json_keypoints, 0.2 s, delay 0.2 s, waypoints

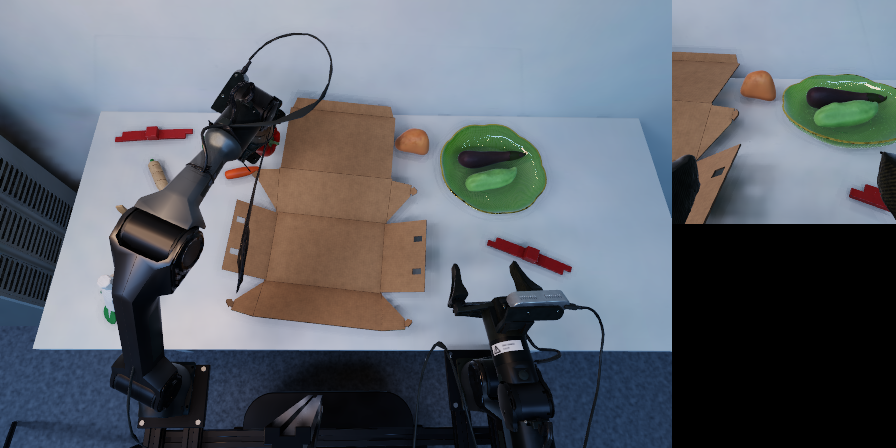R 181 -288 166, 97 4 -25, 4 -100 0, 100. L 482 140 135, 36 11 -93, -81 54 -25, 70. Camera -2 -2 863, 36 -2 -93, -1 -100 2
{"right": {"points": [64.4, -292.2, 195.8, 178.3, -228.0, 165.9, 182.8, -347.7, 166.1]}, "left": {"points": [439.1, 127.4, 246.3, 445.4, 164.6, 123.7, 518.3, 116.0, 146.0]}}

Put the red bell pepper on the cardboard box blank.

{"right": {"points": [64.4, -292.2, 195.9, 178.3, -228.1, 166.0, 182.8, -347.8, 166.2]}, "left": {"points": [404.5, 91.1, 237.5, 403.9, 84.6, 115.0, 445.8, 57.9, 126.8]}}
